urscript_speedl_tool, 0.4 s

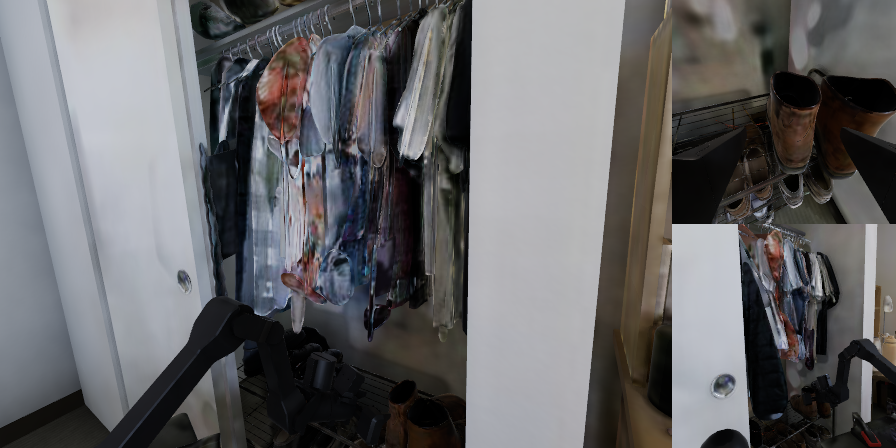R 55 563 669, 77 42 48, 54 -2 -84, 86. Camera 489, -1 18 98, 100 6 0

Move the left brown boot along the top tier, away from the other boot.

speedl(in_tool([-0.004, 0.001, 0.061, 0.00, 0.00, 0.00]), a=5)
rq_move(0)
